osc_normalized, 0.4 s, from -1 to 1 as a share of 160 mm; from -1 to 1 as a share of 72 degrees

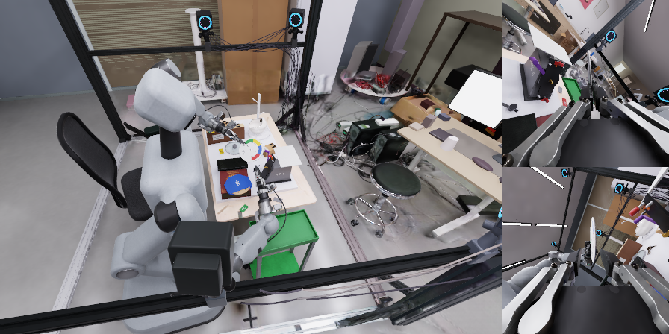R 359 164 213, -1 91 42, 38 39 -84, 38. L 321 324 260, 59 -80 -13, -40 -43 81, 3. Camera 126 -650 1070, 17 68 -71, 97 -23 1

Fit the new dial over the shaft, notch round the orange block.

[0.022, 0.235, 0.101, 0.010, -0.033, 0.030, 0.22, -0.004, -0.004, -0.009, 0.000, 0.004, -0.001, 1.00]
